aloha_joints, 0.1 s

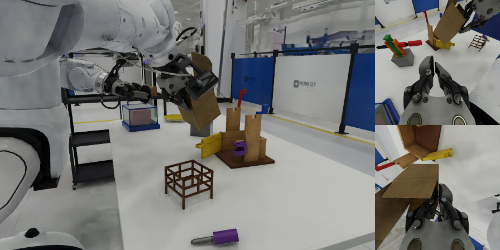R joints -61 -38 45 -127 106 42 -59, 376 -132 156, 45 32 -83, -84 -16 -52, 2. L joints 112 -54 -63 -125 79 -2 -4, 314 58 167, 71 -67 -21, -68 -73 0, 0. Camera 161 -746 267, 33 91 -24, 94 -34 0
[1.963, -0.946, -1.092, -2.189, 1.374, -0.031, -0.077, 0.00, -1.063, -0.657, 0.782, -2.223, 1.851, 0.726, -1.023, 0.02]

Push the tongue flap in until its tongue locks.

[1.959, -0.951, -1.088, -2.189, 1.378, -0.030, -0.079, 0.00, -0.723, -0.799, 0.521, -2.125, 2.198, 0.467, -1.533, 0.00]
